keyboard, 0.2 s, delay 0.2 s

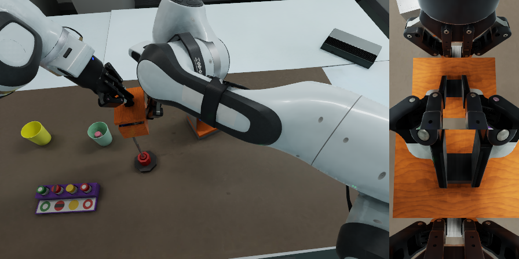R -136 535 376, -35 93 -8, -18 2 98, 19. L -183 465 373, 47 88 7, 18 -1 -98, 22. Camera 810, 0 86 51, 100 0 0

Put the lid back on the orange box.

R> x19 L> r1 x22
